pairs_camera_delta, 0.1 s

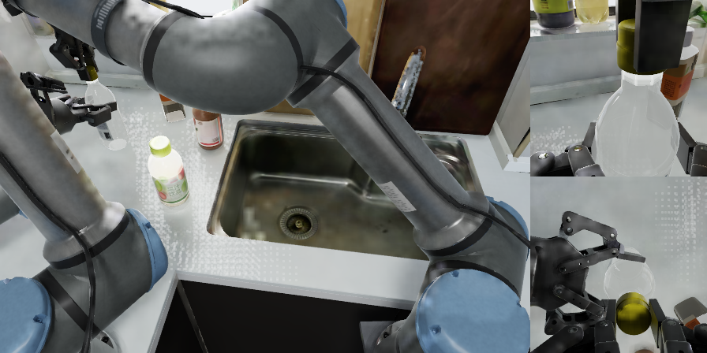R -386 -230 796, 1 68 73, 15 -72 67, 30. L -385 -175 861, 38 -41 83, 92 29 -28, 64. Camera 840, -1 -68 -74

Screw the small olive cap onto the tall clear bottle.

R: position x=+1 y=+1 z=+1 rotation rx=+0.3 ry=+1.4 rz=+1.5 grip=-29 | L: position x=+0 y=+0 z=+0 grip=-40
